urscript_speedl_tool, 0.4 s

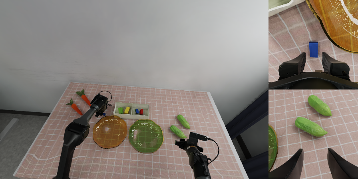R 329 760 293, 17 75 64, 96 1 -26, 39. L -239 877 565, -18 96 19, -41 10 -91, 36. Camera 903, 2 73 68, 100 -3 0

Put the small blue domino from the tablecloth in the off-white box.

speedl(in_tool([0.000, 0.000, 0.000, 0.00, 0.00, 0.00]), a=5) # right
rq_move(154) # right
speedl(in_tool([0.004, 0.002, 0.008, 0.00, 0.00, 0.00]), a=5) # left
rq_move(163) # left
